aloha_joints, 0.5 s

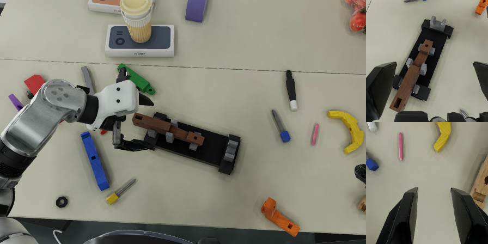R joints -2 -71 -30 7 102 76 -26, 266 -344 106, 59 1 -81, -26 -94 -20, 31. L joints -44 60 -17 -15 -36 44 -63, 285 76 158, 16 -79 -60, -98 -19 -1, 81. Camera 62 -18 683, 41 6 -91, 14 -99 0
[-0.761, 1.055, -0.297, -0.268, -0.624, 0.773, -1.106, 1.00, -0.040, -1.239, -0.524, 0.122, 1.782, 1.325, -0.449, 0.38]

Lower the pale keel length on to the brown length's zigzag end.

[-0.761, 1.055, -0.297, -0.268, -0.624, 0.773, -1.106, 1.00, -0.193, -1.217, -0.344, 0.357, 1.802, 1.216, -0.745, 0.39]
